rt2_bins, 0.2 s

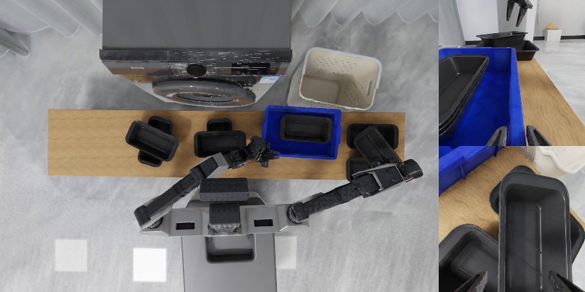R 179 -705 465, 27 -24 -93, 57 -74 36, 51. L 227 -269 388, -9 -86 -50, -99 11 -1, 13. Camera 298 -15 1600, -1 2 -100, -4 -100 -2

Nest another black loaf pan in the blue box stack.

0 127 127 128 128 128 128 105 128 128 128 128 128 128 255
